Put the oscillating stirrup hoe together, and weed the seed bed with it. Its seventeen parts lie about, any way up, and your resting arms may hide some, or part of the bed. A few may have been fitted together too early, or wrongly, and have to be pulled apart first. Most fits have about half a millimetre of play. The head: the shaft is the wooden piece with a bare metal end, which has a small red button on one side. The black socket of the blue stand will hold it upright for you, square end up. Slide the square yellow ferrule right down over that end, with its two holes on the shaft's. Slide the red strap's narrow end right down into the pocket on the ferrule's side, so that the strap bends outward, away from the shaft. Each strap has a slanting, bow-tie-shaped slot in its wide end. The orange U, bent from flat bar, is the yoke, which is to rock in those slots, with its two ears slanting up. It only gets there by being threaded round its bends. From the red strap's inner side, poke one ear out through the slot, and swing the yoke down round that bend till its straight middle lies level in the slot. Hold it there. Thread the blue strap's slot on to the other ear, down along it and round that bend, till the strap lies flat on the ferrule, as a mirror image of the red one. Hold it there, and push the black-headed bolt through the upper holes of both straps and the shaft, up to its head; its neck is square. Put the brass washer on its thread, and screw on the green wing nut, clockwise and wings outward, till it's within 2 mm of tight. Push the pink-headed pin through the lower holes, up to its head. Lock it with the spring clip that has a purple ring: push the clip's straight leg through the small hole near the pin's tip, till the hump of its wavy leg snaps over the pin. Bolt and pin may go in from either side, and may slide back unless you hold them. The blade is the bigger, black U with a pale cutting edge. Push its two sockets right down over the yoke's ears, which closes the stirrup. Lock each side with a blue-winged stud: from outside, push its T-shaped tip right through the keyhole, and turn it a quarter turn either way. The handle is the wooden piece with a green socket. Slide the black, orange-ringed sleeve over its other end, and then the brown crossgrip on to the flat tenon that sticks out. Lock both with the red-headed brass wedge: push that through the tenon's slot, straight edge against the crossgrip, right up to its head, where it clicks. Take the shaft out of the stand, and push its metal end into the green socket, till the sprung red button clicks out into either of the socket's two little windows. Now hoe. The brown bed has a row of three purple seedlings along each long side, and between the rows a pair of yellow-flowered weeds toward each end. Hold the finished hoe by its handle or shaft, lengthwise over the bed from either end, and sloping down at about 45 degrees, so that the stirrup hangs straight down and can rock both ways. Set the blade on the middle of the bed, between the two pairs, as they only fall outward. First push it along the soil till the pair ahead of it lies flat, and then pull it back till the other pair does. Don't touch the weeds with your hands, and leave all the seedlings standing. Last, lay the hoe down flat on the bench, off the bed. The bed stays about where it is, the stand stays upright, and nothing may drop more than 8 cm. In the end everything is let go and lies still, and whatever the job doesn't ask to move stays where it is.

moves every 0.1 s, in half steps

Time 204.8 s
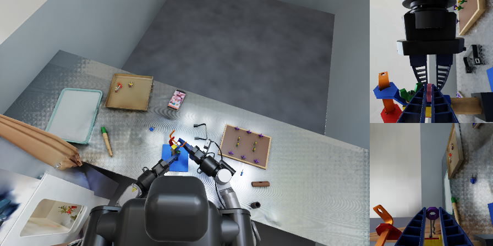C564 R497759348429501570502600500019e567752235 L497758329574501567500600499007e410752226

R495500495
R495500497
R495500497e512496500
R497500496e514496500
R495500495
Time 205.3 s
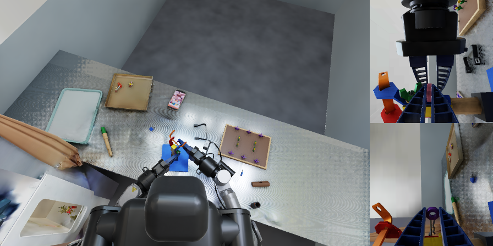C564 R496759347429501570501600500019e568751235 L497758329574501567500600499007e410752226

R497498496
hold
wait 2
R495502495
R491500491498500502490
R488500489
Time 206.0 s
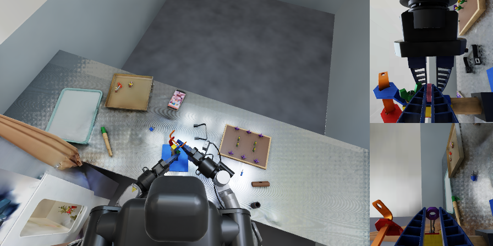C564 R495759346429501570501600500019e568751234 L497758329574501567500600499007e410752226

R488500489
R491500495
R489500493498498502490
R489500491e508498499
R491500491e508496499
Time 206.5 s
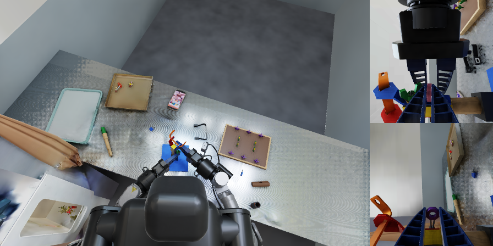C564 R493759345429501570500600499019e568751233 L497758329574501567500600499007e410752226

R495500495
hold
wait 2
R500500500498500500514
R500500500498500500508
R498498500500500500505
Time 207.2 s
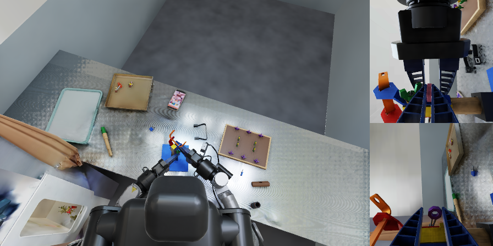C564 R493759344429501570500600498028e569751233 L497758329574501567500600499007e410752226

hold
hold
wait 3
L500500498500498500514
L500500498500498500506
hold
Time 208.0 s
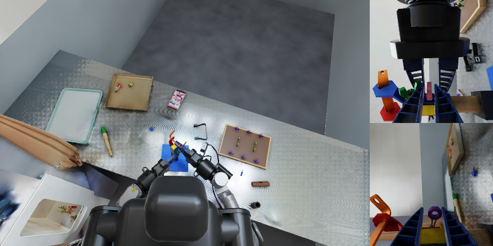C564 R492759344429501570500600498027e569751233 L496758329573501568499600499014e410752225

L504500497
L504500497
hold
hold
R505500495
R509500491
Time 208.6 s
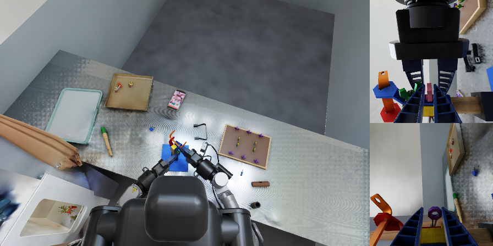C564 R493758344429501570499600498027e569751233 L497758329573501568499600499012e410752225

R522502481
R530504472 L500500498
R534504471 L495500495
R532504471 L493500493
R520504483 L482500484
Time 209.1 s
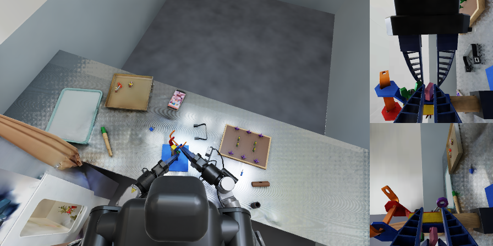C564 R499758338429501570499600498027e570749226 L496758327574501568499600499012e411751223

R507504495 L473500478
L468502476
L471500478
L482500488
L494500497
